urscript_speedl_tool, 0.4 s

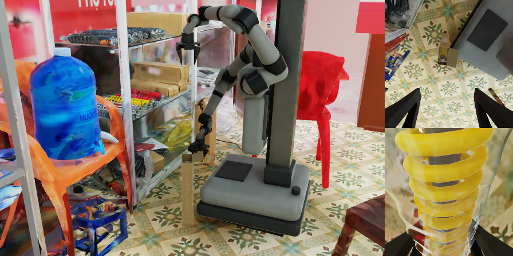R 37 921 1987, -8 99 -8, -87 -3 50, 45. L -20 305 1725, 1 100 0, 99 -1 14, 59. Camera 1071, 0 34 94, 100 0 0

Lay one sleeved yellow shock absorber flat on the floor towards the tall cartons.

speedl(in_tool([-0.166, -0.029, 0.110, -0.11, -0.66, -0.16]), a=5) # right
rq_move(255) # right
speedl(in_tool([0.000, 0.000, 0.000, 0.00, 0.00, 0.00]), a=5) # left
rq_move(85) # left
